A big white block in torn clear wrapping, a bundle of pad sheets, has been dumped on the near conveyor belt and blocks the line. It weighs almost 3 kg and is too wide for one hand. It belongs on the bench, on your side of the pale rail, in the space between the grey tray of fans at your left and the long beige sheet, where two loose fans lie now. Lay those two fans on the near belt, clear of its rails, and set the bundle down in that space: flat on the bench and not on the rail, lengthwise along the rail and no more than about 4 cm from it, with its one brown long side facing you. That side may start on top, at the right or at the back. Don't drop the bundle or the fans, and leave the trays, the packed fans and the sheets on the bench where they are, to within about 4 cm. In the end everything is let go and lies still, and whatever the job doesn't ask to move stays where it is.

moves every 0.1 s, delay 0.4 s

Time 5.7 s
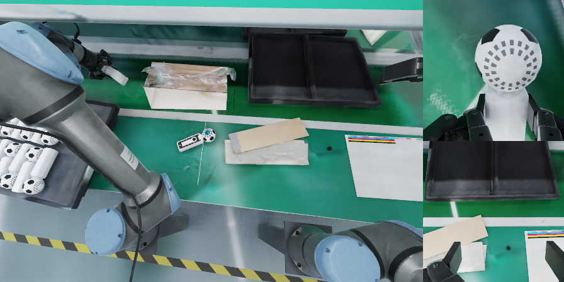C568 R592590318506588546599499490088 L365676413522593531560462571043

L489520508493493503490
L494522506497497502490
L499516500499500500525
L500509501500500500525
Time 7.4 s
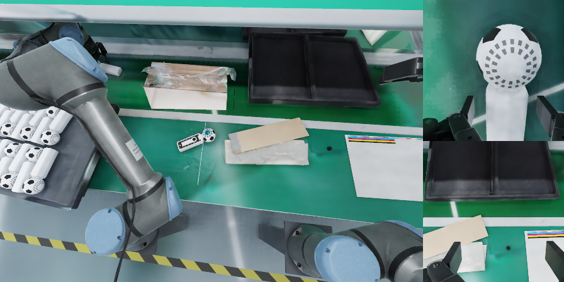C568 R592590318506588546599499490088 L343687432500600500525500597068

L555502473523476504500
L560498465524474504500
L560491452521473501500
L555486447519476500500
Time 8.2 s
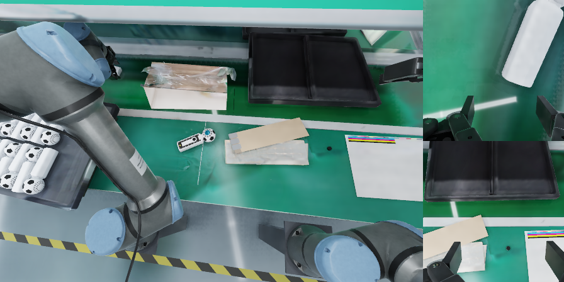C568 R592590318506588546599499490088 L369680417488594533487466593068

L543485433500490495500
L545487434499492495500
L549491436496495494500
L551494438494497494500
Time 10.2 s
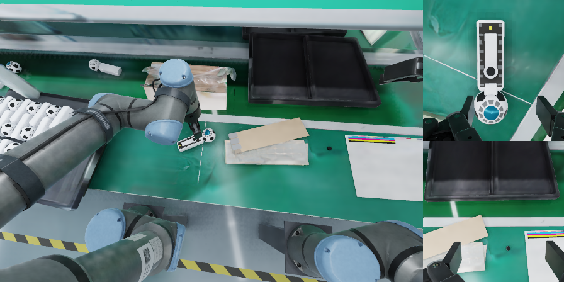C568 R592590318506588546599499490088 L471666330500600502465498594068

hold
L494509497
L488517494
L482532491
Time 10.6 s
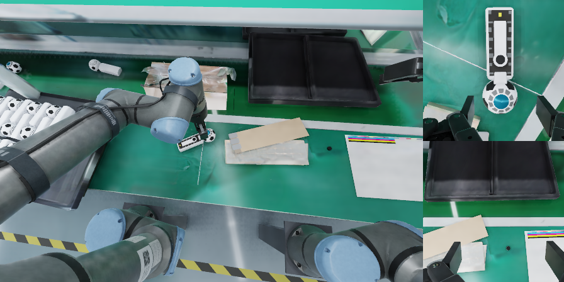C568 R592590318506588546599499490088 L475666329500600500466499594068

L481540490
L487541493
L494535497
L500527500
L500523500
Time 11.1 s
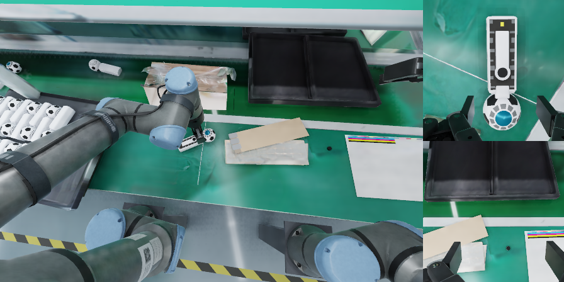C568 R592590318506588546599499490088 L471673327500600501466499594068

L500513500499500500460
L499506500499500500460
L500501500500500500460
L500500500500500500460
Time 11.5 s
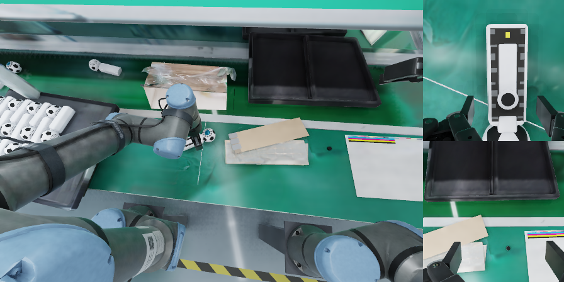C568 R592590318506588546599499490088 L468685325500600501466499594068

L500500500500500500460
L500498499500500499460
L500500499500500500460
L500498500
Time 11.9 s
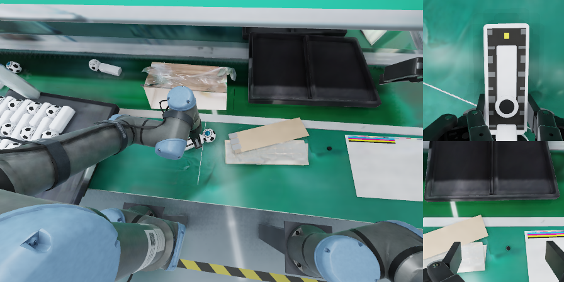C568 R592590318506588546599499490088 L468687325500600500466500594043

hold
hold
hold
hold
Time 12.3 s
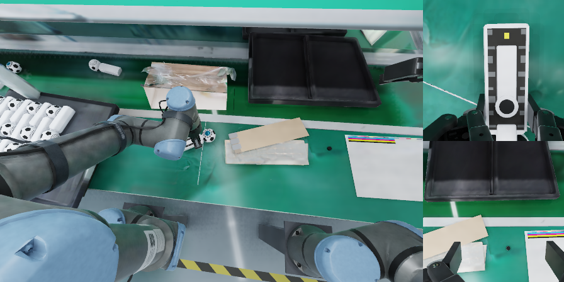C568 R592590318506588546599499490088 L468687325500600500466500594043

hold
L498490500
L495480500
L484473501502505495490
L475474502504511491490
L458472506509523484490
L450470510512529482490
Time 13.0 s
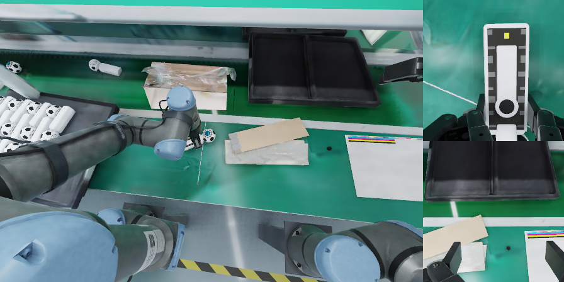C568 R592590318506588546599499490088 L468685325500600500466500594043

L460478509510523485490
L457481517510523486490
L450481524511525486490
L431478541515531484490
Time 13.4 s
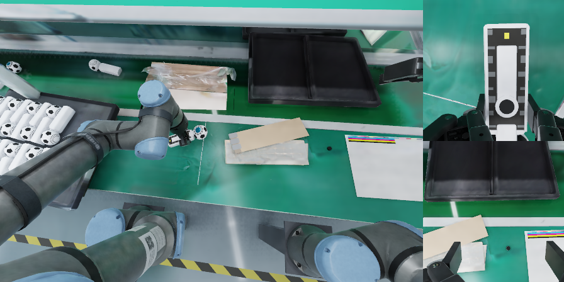C568 R592590318506588546599499490088 L460677326509599504478498598043

L434481546515529485490
L438490553513526488490
L441493555513523491490
L443499559512520494490
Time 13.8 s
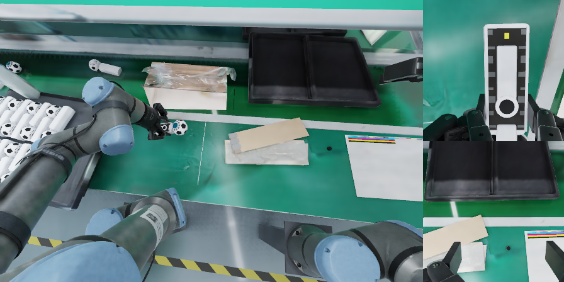C568 R592590318506588546599499490088 L440668333534593511513483598043

L445502560511519496490
L447506562510517498490
L448508562509515500490
L448512562509513503490
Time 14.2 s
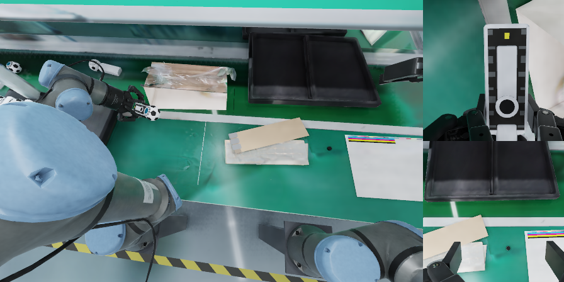C568 R592590318506588546599499490088 L418663352551585513540464584043

L447514561508512505490
L445518559507510509490
L444520557506509512490
L442523545503506519490
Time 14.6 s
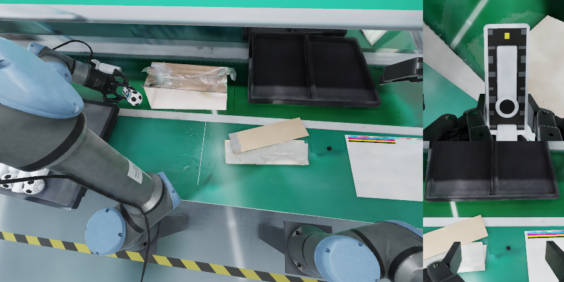C568 R592590318506588546599499490088 L398665375555583512555453569043

L441523535501505523490
L441522514496502529490
L442521502493501531490
L453520495490500527490
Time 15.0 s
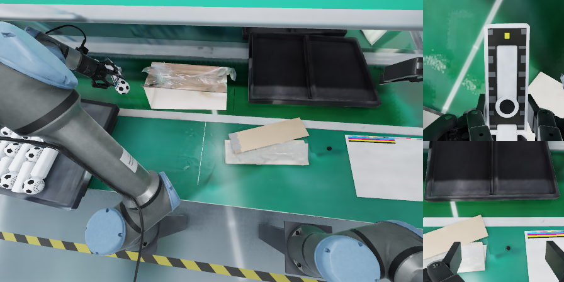C568 R592590318506588546599499490088 L378672396546588513569455558043

L464519498490500521490
L482520501494500510490
L492522501498500505490
L499516500500500500525
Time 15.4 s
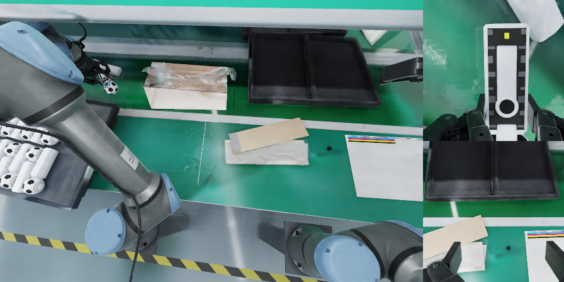C568 R592590318506588546599499490088 L357679401513599507581485557043

L499509499500500500525
L500502499500500500525
L500501500500500500520
L500501499500500500507
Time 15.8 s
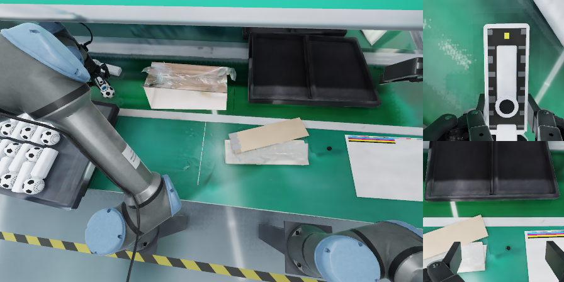C568 R592590318506588546599499490088 L351685401500600500582500557043

hold
hold
hold
hold
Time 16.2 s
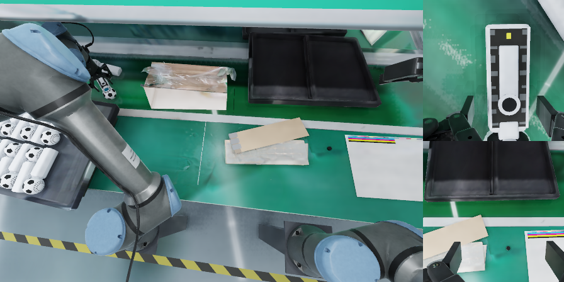C568 R592590318506588546599499490088 L351687401500600500582500557068

L500487500
L500475500
R494506501499501502500 L498471501501502497500
R488511502498502505500 L496477502503503495500
R474529505495505512490 L494490503507507489492
R466542507494508517490 L494496504510509486492
R459560511492510521482 L496498503512511484487
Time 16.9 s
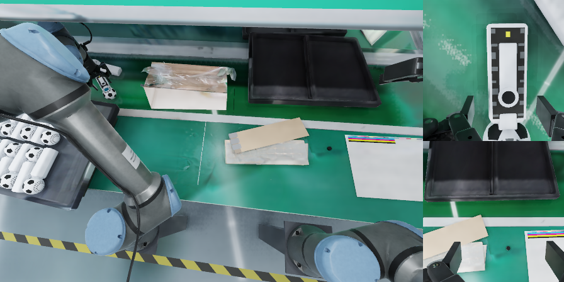C568 R592591318506588546599499489088 L351683401500600500582500557068

R458567512491510521491 L499496502511511485494
R457573515490510521485 L504491501510512487489
R457572516490510520493 L506487501509512488494
R457571518489510520486 L511486500508512489489
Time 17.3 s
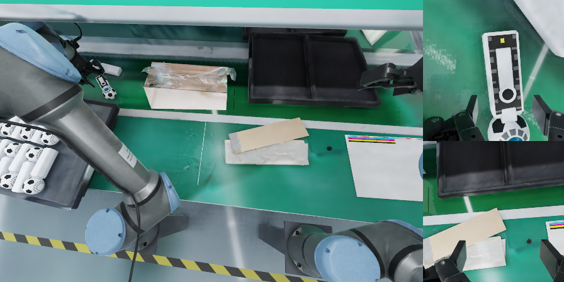C568 R583601320495591541598513482078 L349679402514599508586484549060

R457569520489510520492 L512484500507512490494
R454566523487510521485 L518485500507513491488
R451564526486511522492 L520486500507514492493
R447557532484511522483 L528490500507515492486
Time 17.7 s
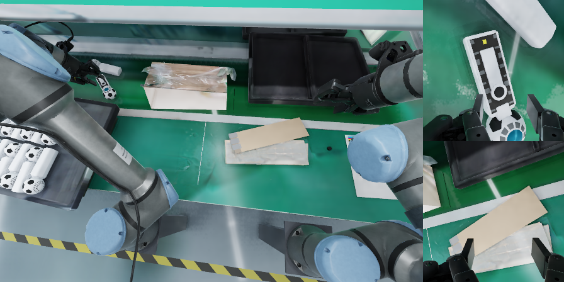C568 R567627326476592532588535468063 L350676402532593517587464533049

R445551537482511522490 L532494500506516492492
R442538546480511521480 L540500501504518492485
R441529551478510520489 L543506501503520493492
R444517559476510516480 L547512500502521493485
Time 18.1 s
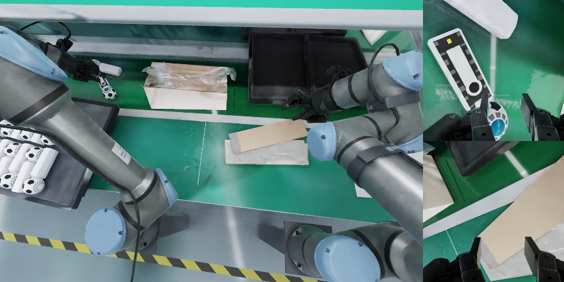C568 R550650334455587522571549450049 L357672402546587518586452515037

R447512563474508513489 L548513499501521493491
R455513568474507507481 L547510498499520492485
R460519570474506503490 L545507496498520493492
R471527567476504498485 L538500495497517493489
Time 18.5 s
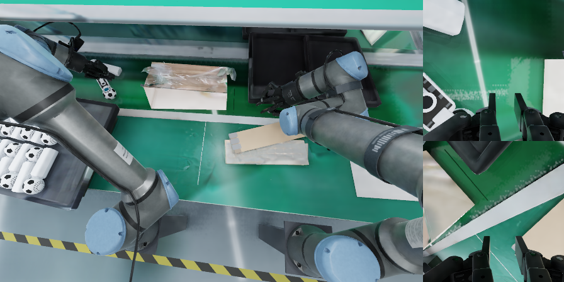C568 R530663351436576509550550429029 L371672402557582511582444493022

R477533562478503496493 L534495494497516494495
R486530546484502495491 L523492495497511495493
R490526534488502495500 L517493496498509497500
R495513515494501497500 L507496498499504498500
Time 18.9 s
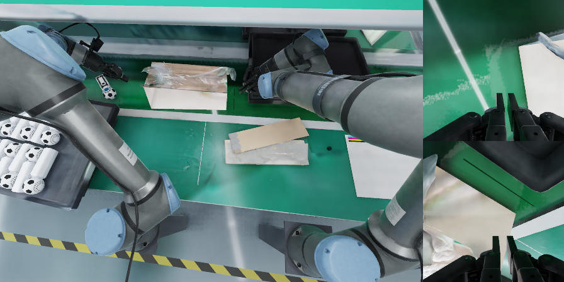C568 R514669375430571491539528412009 L387675401565576495572436474006

R497506507 L504498500
R499501500
hold
hold
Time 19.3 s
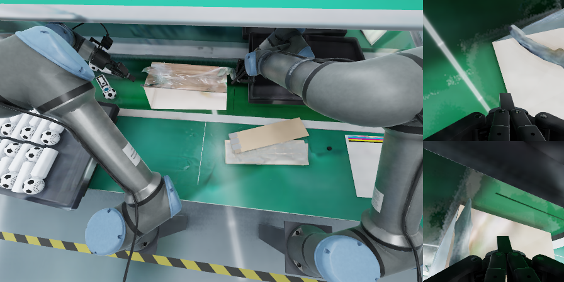C568 R509679392433571479538508408000 L395673399568572483565431466000

R497499500 L513505498
R495498499500499500500 L525510497
R493497499 L536514495
R493497500 L537512496500499501500
R493498501 L531508497
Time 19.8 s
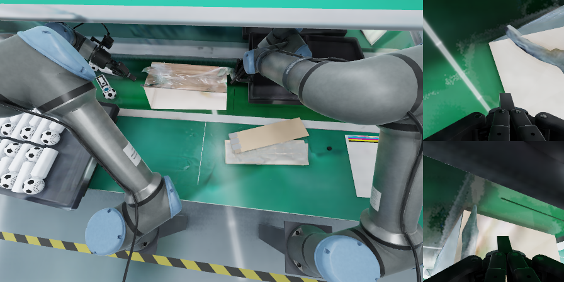C568 R508679392434572478538507408000 L396673399568571483564431466000

R494499501 L524504498
R496500500 L512500499
L506499499
L501498500
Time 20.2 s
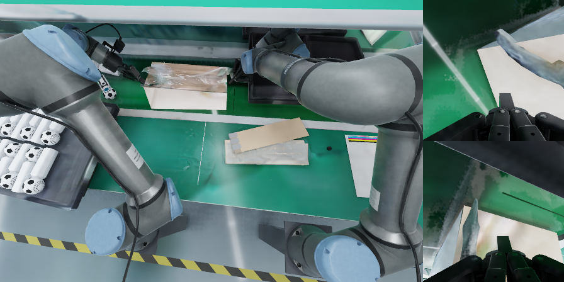C568 R506679392434572477538506408000 L407678397568571483564431467000

hold
hold
hold
hold
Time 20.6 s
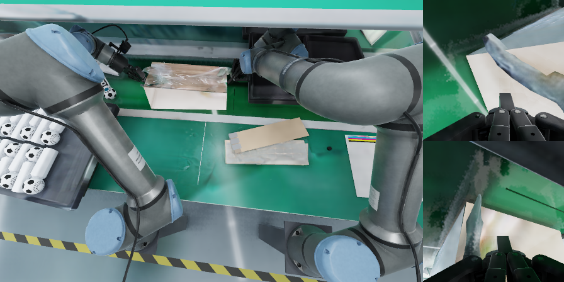C568 R505679392434572478538507408000 L412679397568572483564431467000

hold
hold
R499500500 L501500500
R497500500 L503500500
R497500501 L503500500
R498500501
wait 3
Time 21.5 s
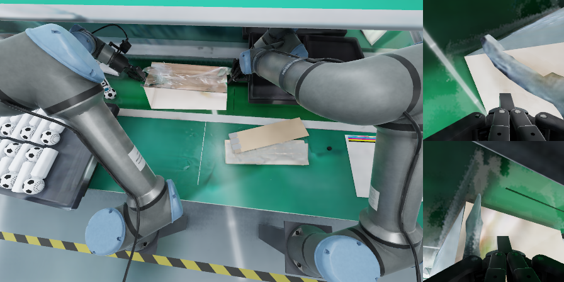C568 R505679392434572478538506408000 L412678397568572483564431467000

R499499500 L501500500
hold
R498499500 L502500500
R497499500
R497499500 L502499500
R497499500 L502499500
R497499500 L502500500
R497498500 L503500500
R496497500 L503499500
R496496500 L503498500
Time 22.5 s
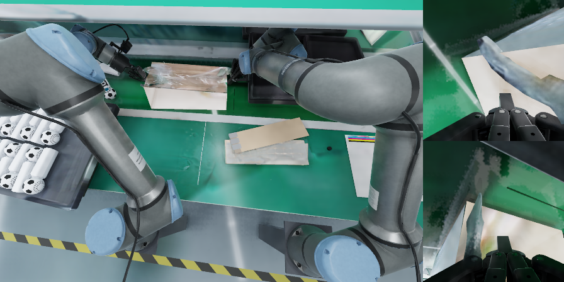C568 R504679392434572478538506408000 L413678397568572483565431467000

R496495500 L503497500
R496494500 L504496500
R495493500 L504495500
R495488500507499500500 L504492499505500499500
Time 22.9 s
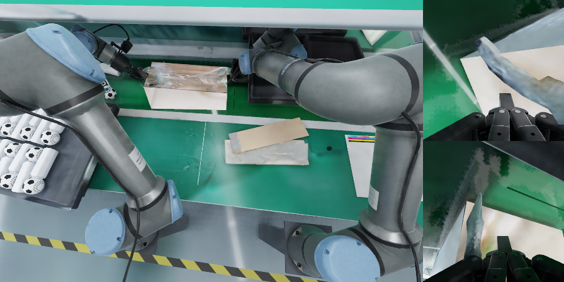C568 R504679392434572478538506408000 L414678397567572483565431467000

R495483500513499500500 L504488498511500498500
R495478498518499500500 L503484496515500498500
R495476496518500500500 L503481496515500498500
R495475494520500500500 L503480494515500499500
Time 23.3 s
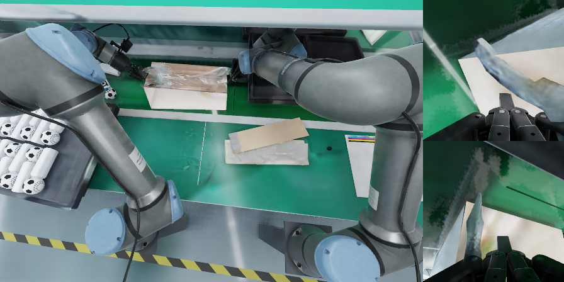C568 R504679392434572478538506408000 L414677397567572483565432466000

R495474493521499500500 L503479493516500498500
R495474492521499500500 L503481491516500498500
R495476491521499500500 L503482491517500498500
R494478490521500500500 L503485490517500498500
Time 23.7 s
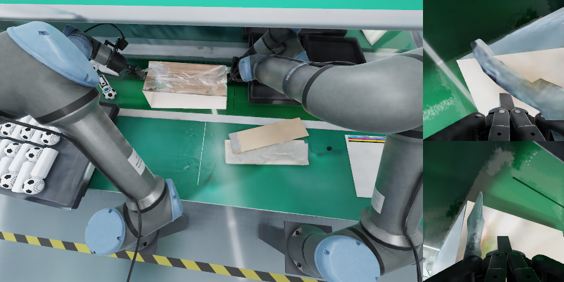C568 R504674391435576490539521410000 L414673396568573494564437457000

R494479490521499500500 L503485489517500498500
R494480490521499499500 L503487490516500498500
R495482490521499499500 L503488490516500498500
R494483490521499500500 L503489491517500498500
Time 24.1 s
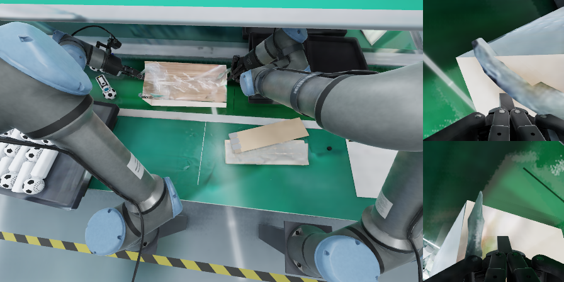C568 R504667388437577511539544419000 L414666392569572510563447444000

R494483491521499500500 L502490491517501498500
R495486492521499500500 L503492493517501499500
R495488493522499499500 L503495493516500498500
R495490493520499500500 L503496493515500498500
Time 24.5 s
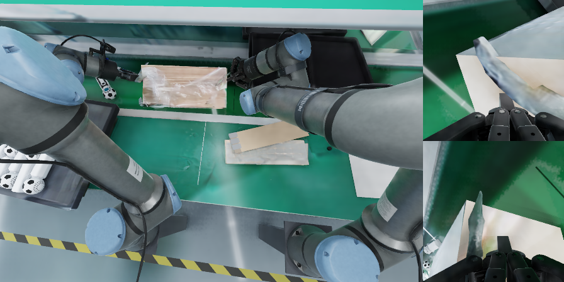C568 R503663384438573530540562433000 L414662388570567525563459434000

R494491493518499500500 L502496494514500498500
R494492494514499500500 L503496495511501499500
R495492494513498500500 L503497495510500499500
R495492495512498500500 L502497496509500499500
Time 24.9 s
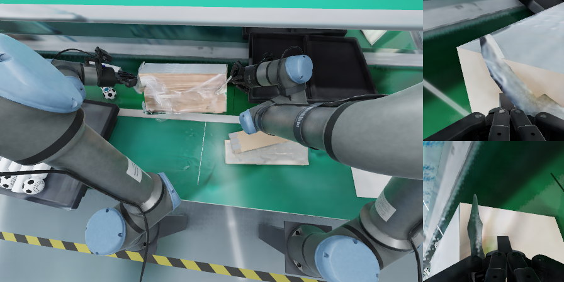C568 R503660382439565545541575448000 L414660386571561536562471427000

R495492494512499500500 L502497496510500498500
R495493496510499500500 L502497497508500499500
R495493495509499500500 L502497496507500499500
R495493496508499501500 L503497497506500499500
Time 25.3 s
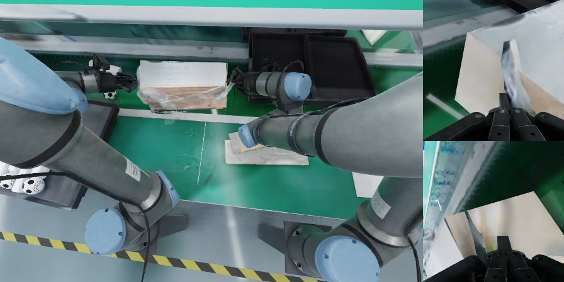C568 R503659380440556557543583464000 L414659384571554545562483423000

R495493496507499501500 L502497497506501499500
R496494497506499501500 L503497497505501499500
R495493497506499500500 L502498497504500499500
R495494497506499500500 L503498497504500499500
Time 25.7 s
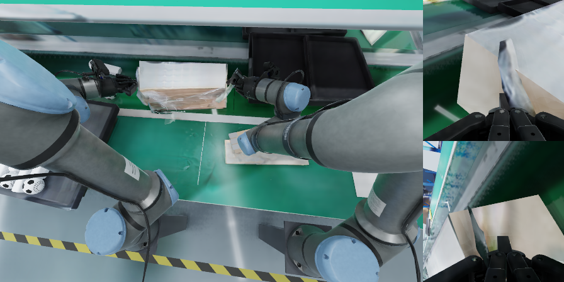C568 R503658378440549563543586474000 L414658382571548551562490422000

R495494497505499500500 L502499499503500499500
R495494497504499501500 L503498499
R495494497504499501500 L502498498502500499500
R495494497504499501500 L502498497
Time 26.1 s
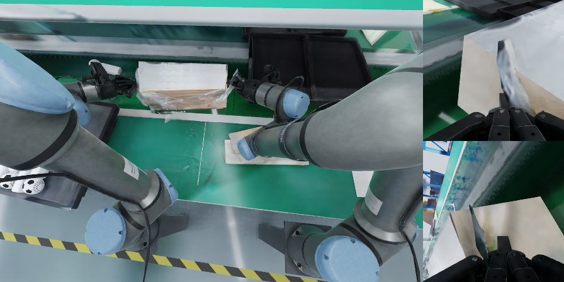C568 R503657377440545567544588480000 L414657381572545553562494422000

R496494497504498500500 L503498497503500499500
R496493497504499500500 L503498498503500499500
R496493497504499500500 L503498498503500499500
R495493497504499501500 L502498498503501499500
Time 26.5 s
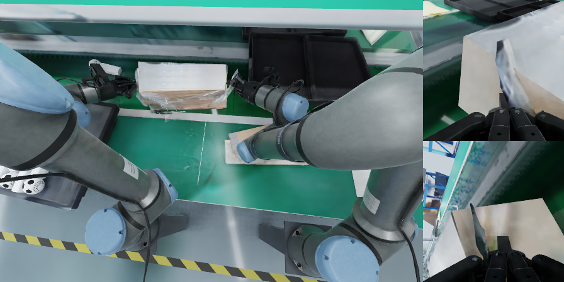C568 R503657376441542568544588483000 L414657381572543554562496421000

R495494497504498501500 L502498498
R495494498503499501500 L502498498
R495495498 L502498499
R495495498 L502499500
